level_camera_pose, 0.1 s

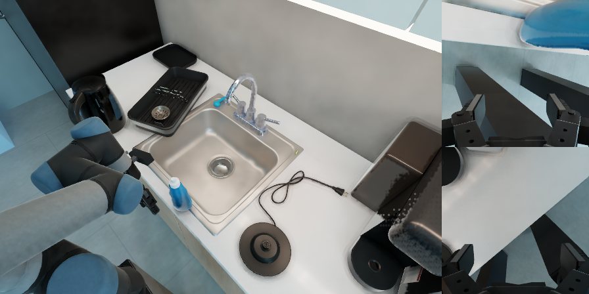R 299 442 -52, 0 100 -1, 5 -1 -100, 85. L -225 676 304, 34 90 -29, 71 -44 -54, 60. Camera 746, -1 79 62, 100 1 0
R575611237500600499505499400085 L444669326534590471571456446060

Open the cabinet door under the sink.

L442671326540576448586449492060
